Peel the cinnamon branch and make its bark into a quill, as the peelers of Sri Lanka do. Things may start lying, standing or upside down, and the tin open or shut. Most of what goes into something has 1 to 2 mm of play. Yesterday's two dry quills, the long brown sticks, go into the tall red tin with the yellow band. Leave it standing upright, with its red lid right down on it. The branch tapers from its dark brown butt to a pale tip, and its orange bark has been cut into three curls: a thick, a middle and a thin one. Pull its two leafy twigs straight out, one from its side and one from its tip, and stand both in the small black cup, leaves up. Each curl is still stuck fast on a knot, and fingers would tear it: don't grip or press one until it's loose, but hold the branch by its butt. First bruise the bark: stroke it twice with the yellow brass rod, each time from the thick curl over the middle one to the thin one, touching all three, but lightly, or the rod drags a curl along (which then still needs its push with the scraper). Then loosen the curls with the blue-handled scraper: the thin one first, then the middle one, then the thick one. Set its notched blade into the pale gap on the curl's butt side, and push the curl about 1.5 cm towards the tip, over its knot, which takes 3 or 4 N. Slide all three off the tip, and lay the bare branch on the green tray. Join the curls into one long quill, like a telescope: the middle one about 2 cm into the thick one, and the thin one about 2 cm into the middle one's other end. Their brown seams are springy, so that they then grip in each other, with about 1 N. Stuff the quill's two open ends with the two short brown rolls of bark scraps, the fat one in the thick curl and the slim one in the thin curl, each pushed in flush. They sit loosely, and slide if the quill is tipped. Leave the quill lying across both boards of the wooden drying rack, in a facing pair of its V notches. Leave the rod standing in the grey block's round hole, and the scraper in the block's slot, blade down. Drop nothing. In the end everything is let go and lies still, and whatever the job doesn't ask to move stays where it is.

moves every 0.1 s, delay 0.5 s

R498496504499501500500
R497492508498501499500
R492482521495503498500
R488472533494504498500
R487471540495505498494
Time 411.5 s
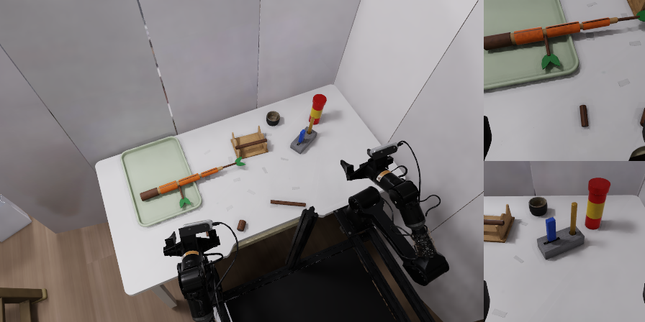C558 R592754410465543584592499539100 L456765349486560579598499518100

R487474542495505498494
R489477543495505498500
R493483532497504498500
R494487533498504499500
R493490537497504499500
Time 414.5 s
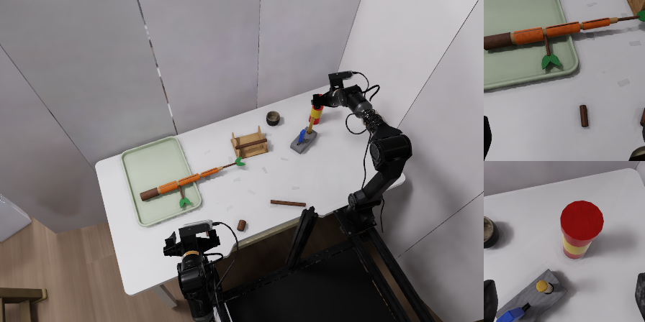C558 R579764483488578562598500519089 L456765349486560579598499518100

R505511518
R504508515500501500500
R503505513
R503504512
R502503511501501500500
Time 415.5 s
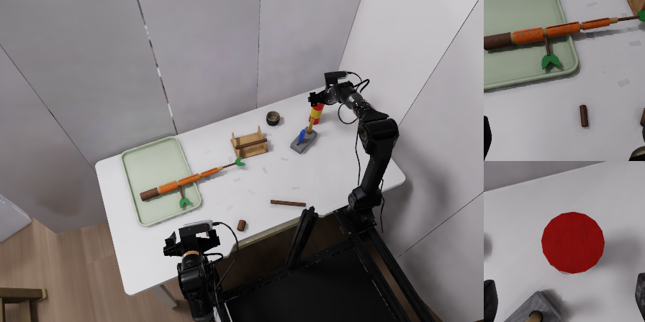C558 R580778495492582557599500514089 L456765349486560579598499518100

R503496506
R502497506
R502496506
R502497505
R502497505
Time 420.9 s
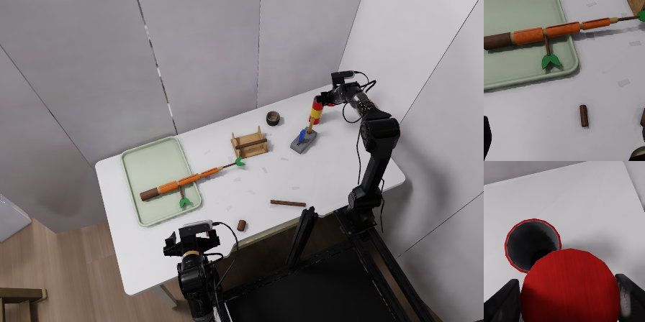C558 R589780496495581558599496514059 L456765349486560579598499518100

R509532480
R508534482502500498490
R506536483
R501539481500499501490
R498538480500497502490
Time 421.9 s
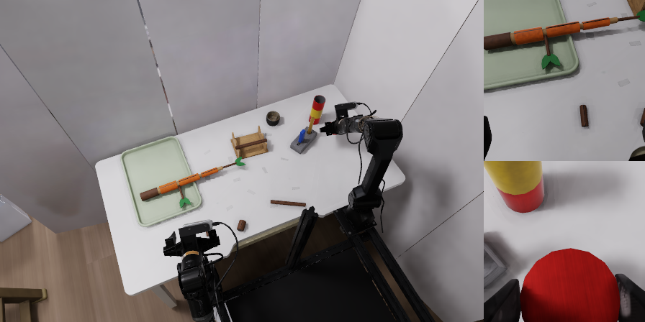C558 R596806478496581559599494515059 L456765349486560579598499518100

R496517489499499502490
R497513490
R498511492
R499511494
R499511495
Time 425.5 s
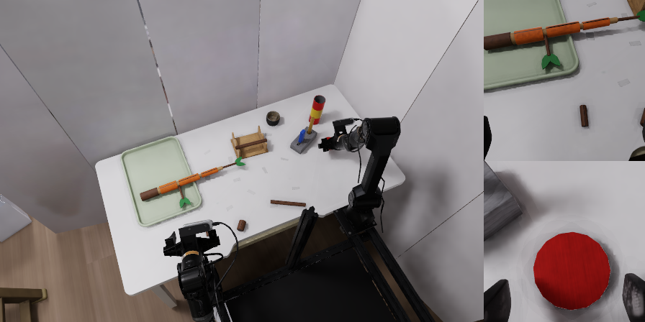C558 R593816468489582557598499522072 L456765349486560579598499518100

R465493490493488496500
R463495487493487496500
R462497483492487495500
R465499483492487495500
R466500480492487494500
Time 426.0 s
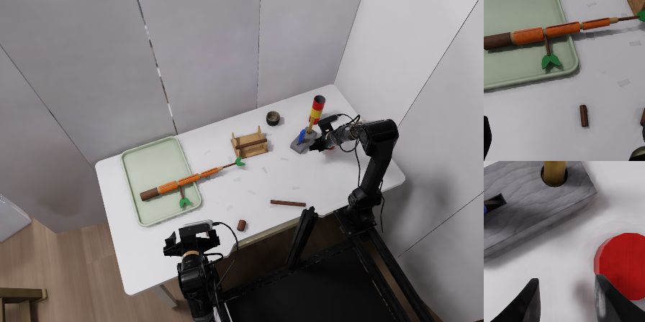C558 R579813463488589544591492540032 L456765349486560579598499518100

R465500478492486494500
R467500478493488494500
R468499476493487493500
R468499473493487493500
R471498475493488493500
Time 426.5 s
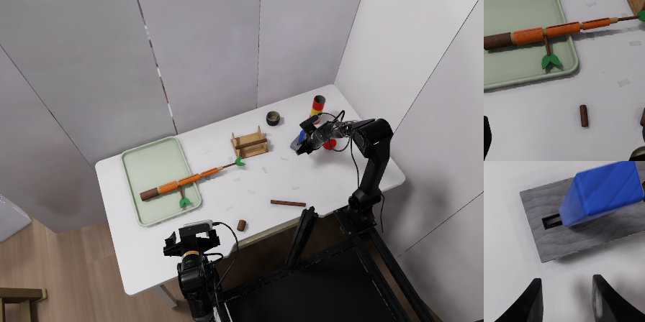C558 R565811458487593534582492556030 L456765349486560579598499518100

R472497472494488493500
R472496469494487492500
R475496470494488492500
R476497468494488492500
R477497466494487491500
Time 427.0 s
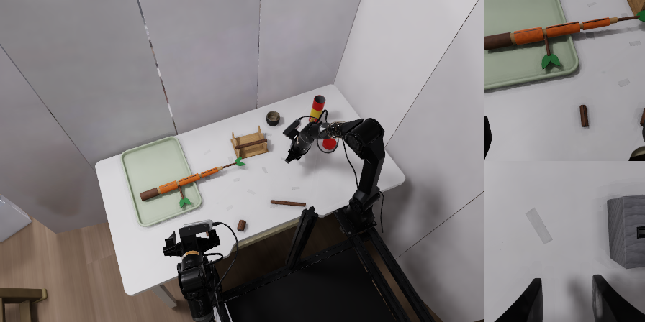C558 R551812448490597521568491573030 L456765349486560579598499518100

R479497466495487492500
R480497464495487492500
R481498462494487492500
R483499463494488492500
R485499461494487492500
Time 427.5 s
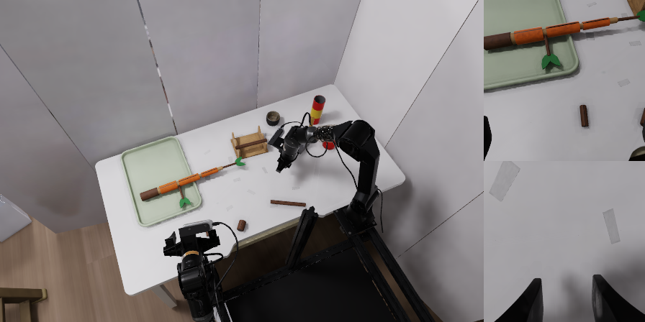C558 R540811437496599513553491584030 L456765349486560579598499518100

R487499460494487492500
R488499462495487493500
R492499473496491495500
R494499477497493495500
R496499479497494495500
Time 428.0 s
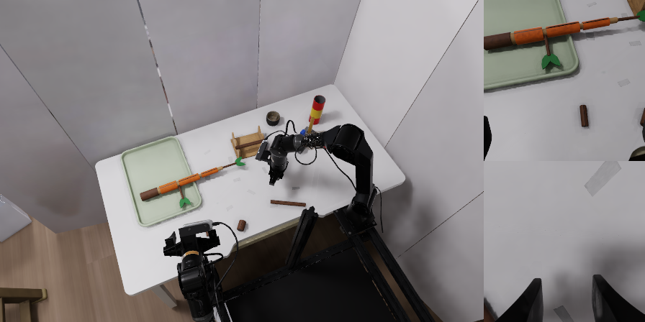C558 R531811423504600506536493593030 L456765349486560579598499518100

R496498480497494496500
R497498481497494496500
R497498484498495497500
R498498487498496497500
R498498488498497497500
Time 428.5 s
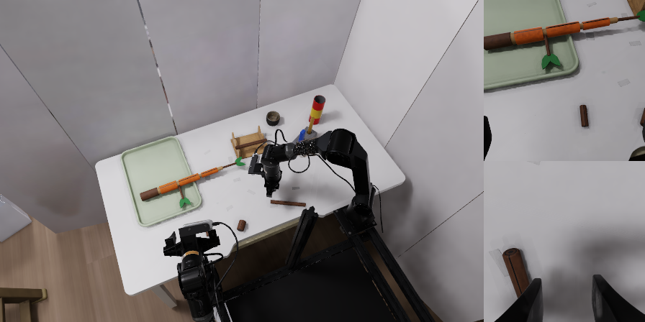C558 R527812411511599501522497598030 L456765349486560579598499518100

R498497489498497497500
R498497489499497497500
R499497490499497498500
R500498492
R500498495
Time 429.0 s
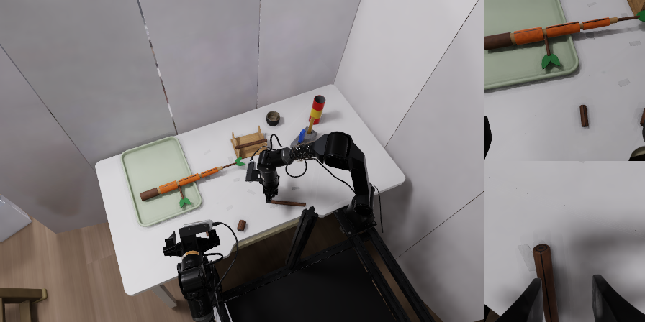C558 R526812405514599499515499599030 L456765349486560579598499518100

R501498496
R501497497
R501498497
R501498497
R501497497
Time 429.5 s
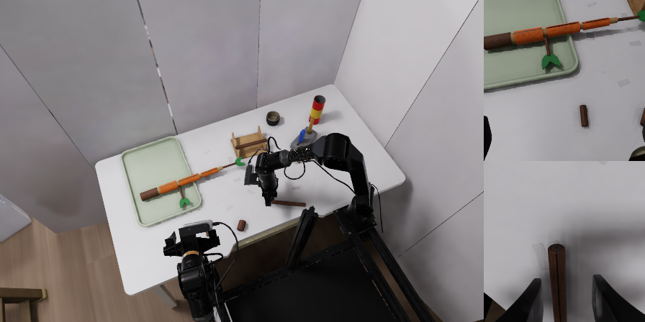C558 R525812402516599499512500599030 L456765349486560579598499518100

R501497497
R501498497
R501498497
R501498497
R501497497
R501498497
R500498497
R500498498
R500498498
R500498498
R500498498
R500498498
R500498499
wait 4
R499504499
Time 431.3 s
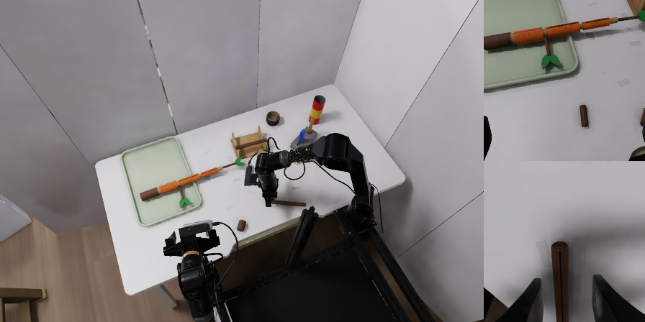C558 R525812402516599498511500599030 L456765349486560579598499518100

R499508499
R499515498
R498520499
R499520499
R500518499
R501515499
R502513499
R502512499
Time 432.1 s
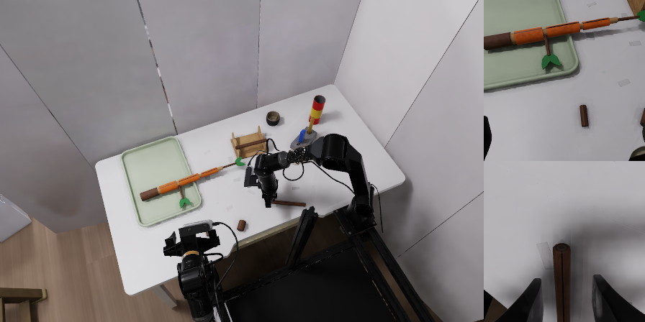C558 R525814401518598498511500599030 L456765349486560579598499518100

R502511500
R502511500
R502511500
R502509500
R502506500
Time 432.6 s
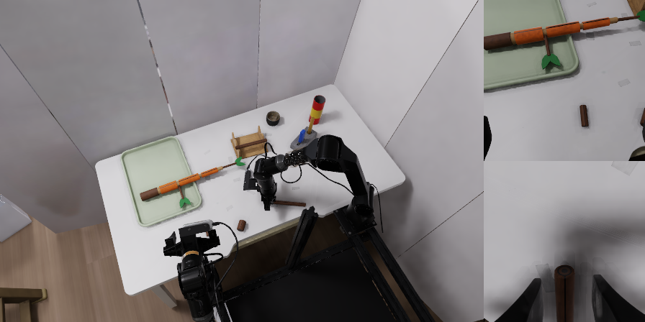C558 R525819401517599498510500599030 L456765349486560579598499518100

R502503500
R503503500
R503503500
R502503500
R502502500
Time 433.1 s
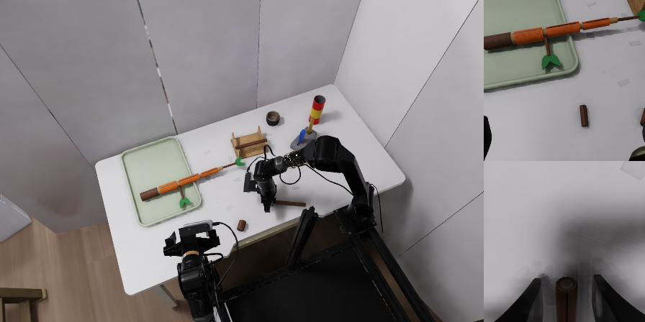C558 R525822401517599498510501599030 L456765349486560579598499518100

R502502500
R502502500
R502502500
R502502500
R501502501
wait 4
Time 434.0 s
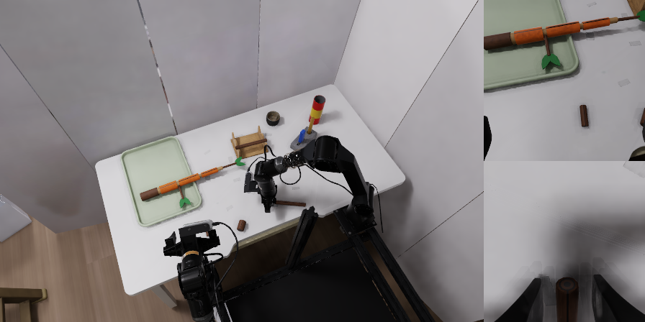C558 R525823401517599498511501599030 L456765349486560579598499518100

R500500501500501500477
R500500501500501500477
R500500500500500500489
R500500500500500500494
R500500500500500499494
R501500501500500500494
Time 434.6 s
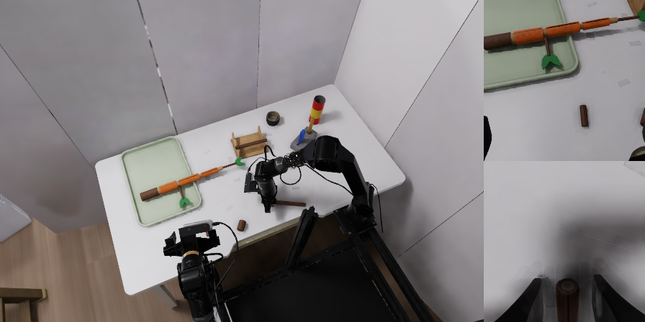C558 R525823401516599498511501599030 L456765349486560579598499518100

R501496501
R500492501
R498482505500502501490
R496473510501503503490
R490465522502507508490
R485462532503511512490
R483461544504514515490
R482461550505516517490
R484459555506517518490
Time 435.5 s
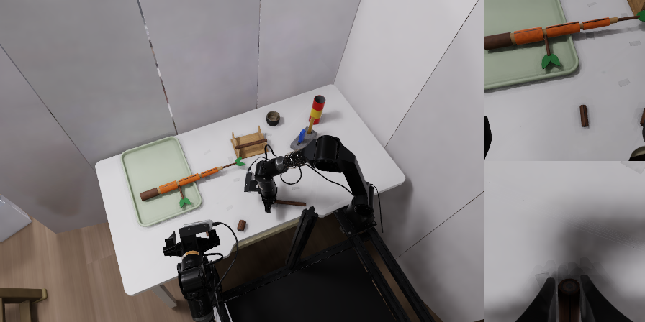C558 R525821401516599498512500599014 L456765349486560579598499518100

R486457557507517520490
R489454559509517520490
R492453560509517520490
R497451561510517520490
R501449561511516519490
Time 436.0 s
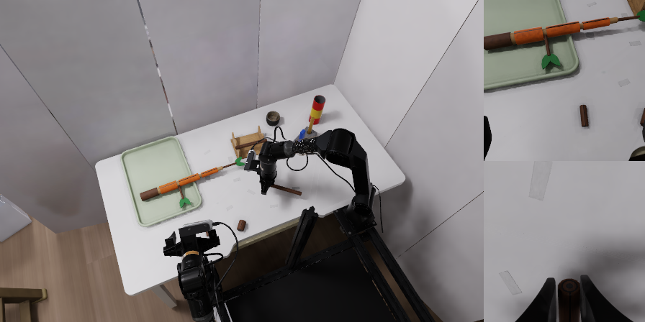C558 R521808415501600502527498596014 L456765349486560579598499518100

R505450561512516519490
R508451561512516518490
R510458555512515516490
R511463549511513515490
R511467544511511513490
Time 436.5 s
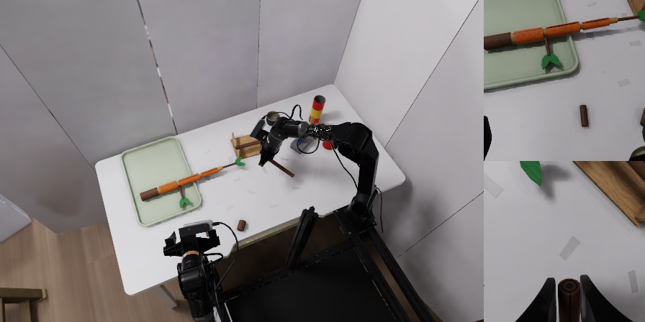C558 R520793438479597515549497587014 L456765349486560579598499518100

R507475531508508510490
R509475530508508509490
R511472532509508510490
R516468538511510511490
R512472530509508509490
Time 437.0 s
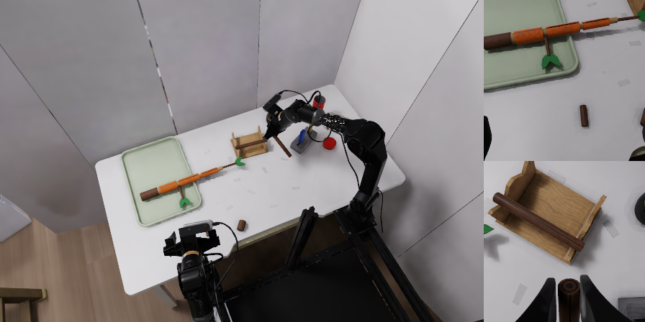C558 R524780458467589533565496576014 L456765349486560579598499518100

R514472529509508508490
R516470530510508509490
R521466535512510510490
R516470528510508508490
R523465531512509509490
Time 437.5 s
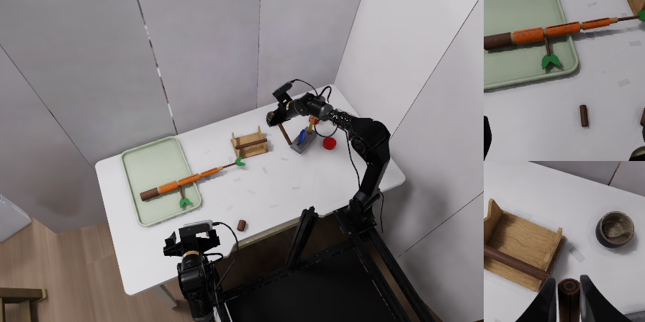C558 R530773472463580547575497566014 L456765349486560579598499518100

R532459538514512510490
R543451544518514512490
R547447544519515512490
R543451536518513510490
R539458528516511508490
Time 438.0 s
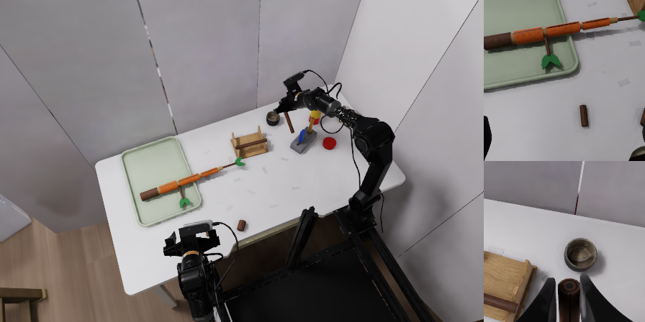C558 R537766482462572559582497557014 L456765349486560579598499518100

R536462524515510507490
R525471516511507505490
R528479515512507504490
R533485515513509505490
R536487516514509505490
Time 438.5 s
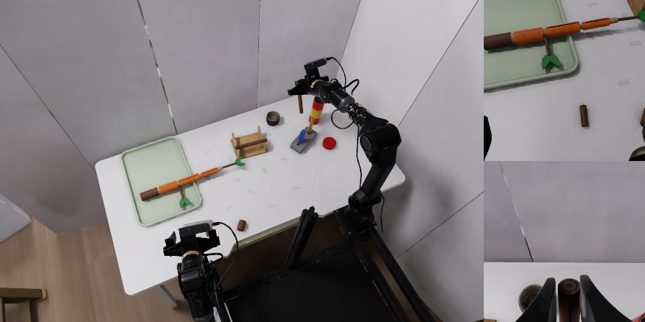C558 R553752497467554577592498540014 L456765349486560579598499518100

R538493516514510505490
R539499514515510505490
R531499511512507503490
R524501508510506502490
R518500506508504502490
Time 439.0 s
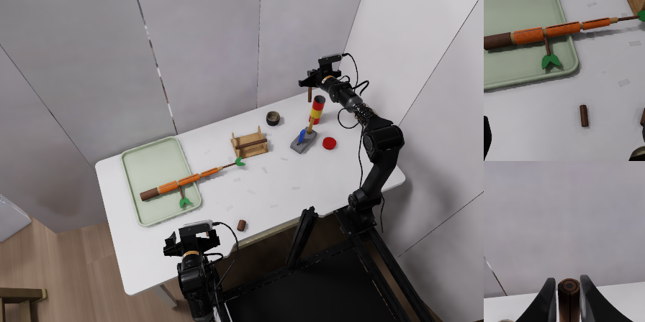C558 R565747504474541587596499529014 L456765349486560579598499518100

R512497505506503501490
R508495504504502500490
R504496503503501500490
R503499503503501500490
R503506503503501500490
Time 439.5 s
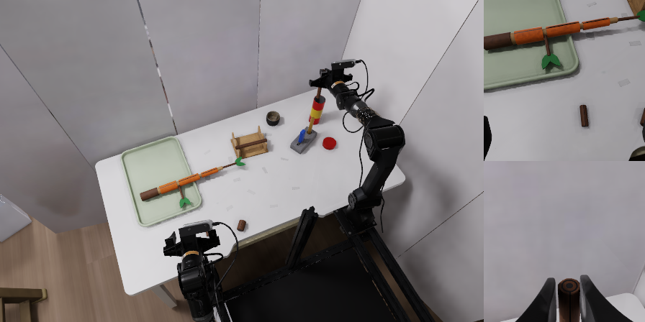C558 R577749508482528594598501519014 L456765349486560579598499518100

R503513503
R503522502
R503527503502500499490
R503532503501500499490
R503535504500500499490
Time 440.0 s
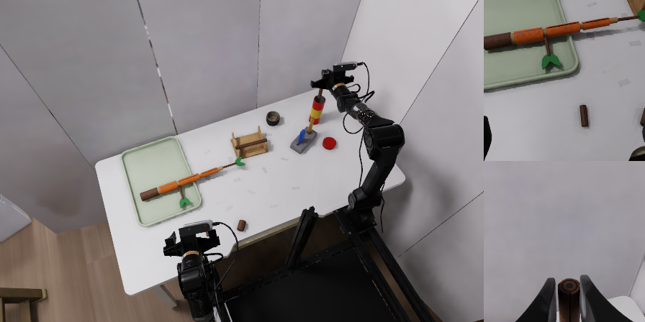C558 R579750508483526595598501518014 L456765349486560579598499518100

R502522503
R502521503
R502520503502500500490
R502522504501500500490
R502514503
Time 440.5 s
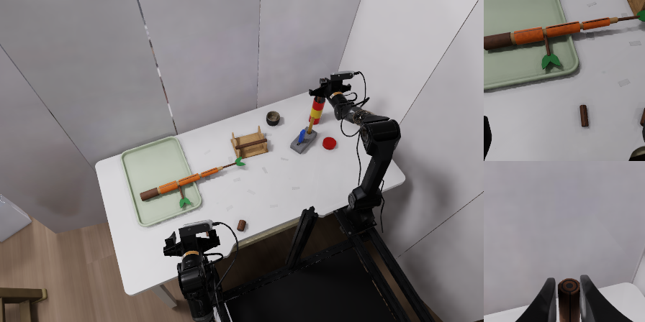C558 R579764508483528595598501517014 L456765349486560579598499518100

R502510503
R502507503
R502508503502500499490
R502507503
R502505503
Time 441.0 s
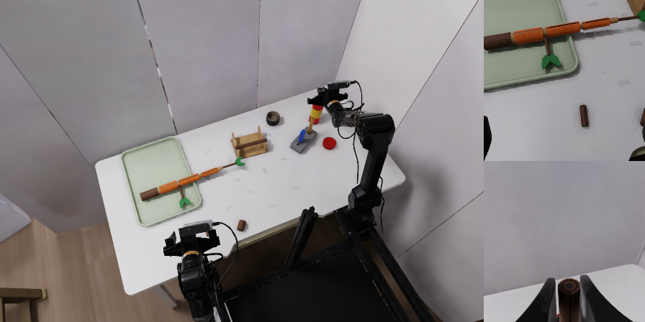C558 R580776508483530594598501517014 L456765349486560579598499518100

R502503503
R502502502
R502503502501500499490
R502503503
R502501503
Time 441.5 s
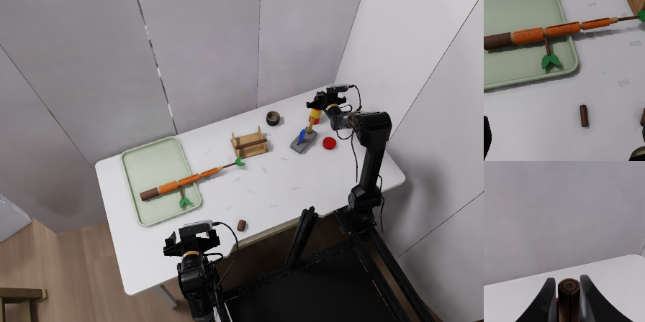C558 R580782508483531593598501517014 L456765349486560579598499518100

R502498503
R502495503
R502494503503500500490
R502494503503500500490
R501495503
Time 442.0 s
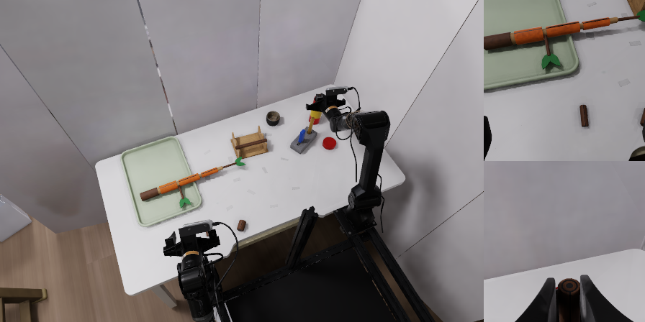C558 R580785508483532593598501517014 L456765349486560579598499518100

R501496502
R501496502
R501496502
R501496502
R501496502
